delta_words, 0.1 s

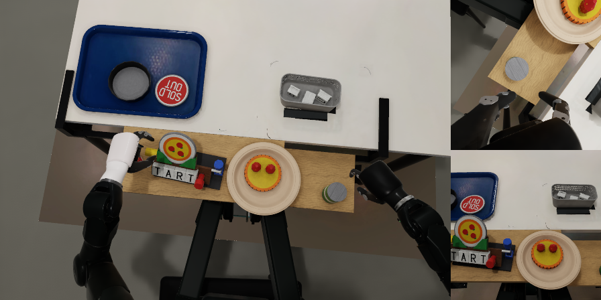R 356 1100 153, -21 98 8, -49 -17 85, 32, tips 0 99 183, 1 145 181, -8 100 123, -30 101 120, -51 110 120. L -198 1054 238, 63 74 22, -17 -14 98, 39, tips 12 105 185, 12 158 185, 14 106 127, 37 110 123, 59 116 121. Camera 1233, 0 98 22, 100 0 0

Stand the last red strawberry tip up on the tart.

R right 0 tipaway 0 open 4t500500500i500499500r500500500 L left 30 down 22 tipnear 2 ccw 7 tipright 1 open 7t500500500i500500500r500500500
